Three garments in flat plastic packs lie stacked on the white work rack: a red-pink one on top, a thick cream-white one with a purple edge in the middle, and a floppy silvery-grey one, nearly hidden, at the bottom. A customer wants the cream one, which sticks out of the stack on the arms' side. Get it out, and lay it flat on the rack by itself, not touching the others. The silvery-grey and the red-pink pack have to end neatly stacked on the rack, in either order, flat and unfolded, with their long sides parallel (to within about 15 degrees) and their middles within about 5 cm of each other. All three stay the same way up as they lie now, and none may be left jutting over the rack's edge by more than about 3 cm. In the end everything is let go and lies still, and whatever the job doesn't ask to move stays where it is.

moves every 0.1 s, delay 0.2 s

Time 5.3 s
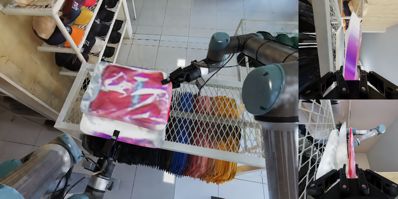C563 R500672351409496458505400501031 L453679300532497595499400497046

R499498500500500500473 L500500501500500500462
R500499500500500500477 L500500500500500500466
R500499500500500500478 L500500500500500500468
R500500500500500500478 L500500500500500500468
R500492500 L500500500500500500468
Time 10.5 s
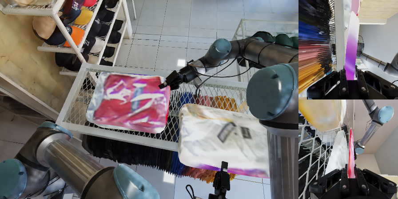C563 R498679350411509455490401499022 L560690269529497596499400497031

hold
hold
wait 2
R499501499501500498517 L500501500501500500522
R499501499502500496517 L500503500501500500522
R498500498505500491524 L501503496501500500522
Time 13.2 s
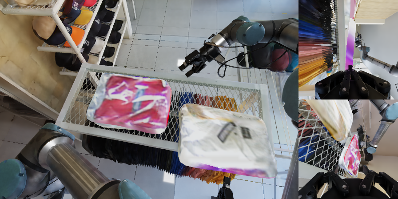C563 R523669363421547460457412480087 L561690255529496596500400496000

R502499500
hold
hold
hold
hold
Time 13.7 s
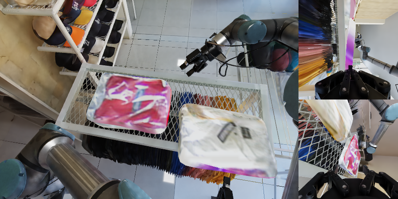C563 R524668363421547460457412480087 L561690255529496596500400496000

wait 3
L501500508
L503500515
L506500528
L508499538499499500500
L509499545
L510499550
L509499547
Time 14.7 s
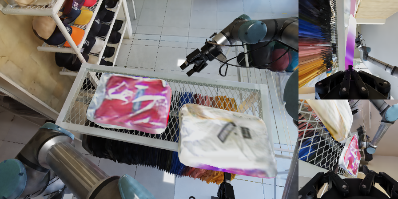C563 R524668363421547460457412479087 L562690260529496596500400496000

L508499543
L505499531
L503500520
L501500511
L500500506
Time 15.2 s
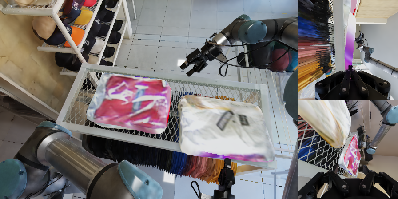C563 R524668363421547460457412479087 L565689274528497596500400497000

L500500503
L500500502
hold
L498500496
L497501490
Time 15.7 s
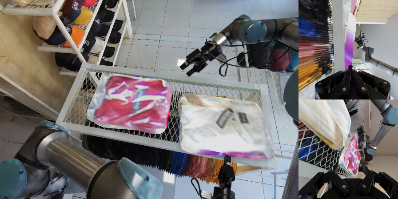C563 R524668363421547460457412479087 L565689275528497596500400497000

L494501478500500499514
L492501466
L490501458500500499518
L489501453500500500518
L490501457500500500540
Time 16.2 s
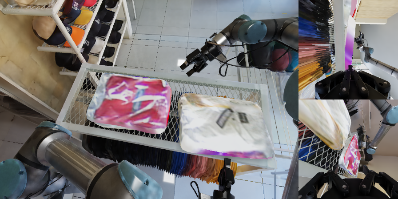C563 R524668363421547460457412480087 L564689271528497596499400497004

L492501463500500500540
L494501474500500500540
L497501483500500500540
L498501490500500500540
L499502494500500500540
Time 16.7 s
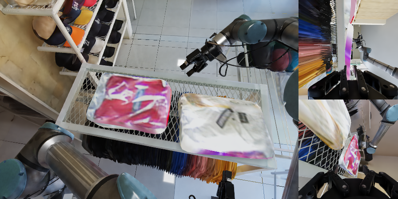C563 R524668363421547460457412480087 L561689260528497596499400497035

L499502497500500500532
L500502498500500500530
L500502498500500500523
L500502499500500500511
hold
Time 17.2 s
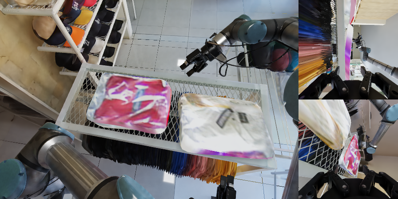C563 R524668363421547460457412480087 L561689258528497596499400497080

hold
hold
hold
hold
hold
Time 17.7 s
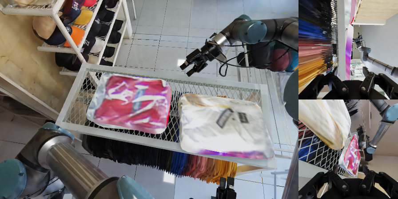C563 R524668363421547460458412479087 L561690258528497596499400497087

hold
hold
hold
hold
hold
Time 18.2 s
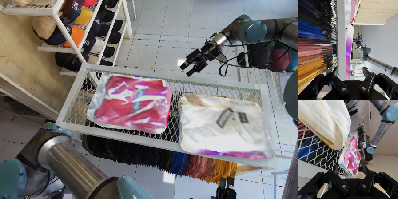C563 R524668363421547460458412479087 L561690258528497596499400497087

hold
hold
hold
hold
hold
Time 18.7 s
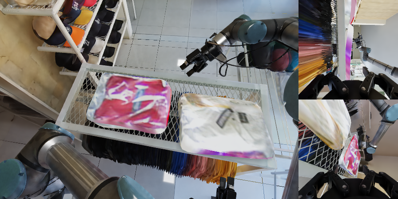C563 R524668363421547460458412479087 L561690258528497596499400497087

done
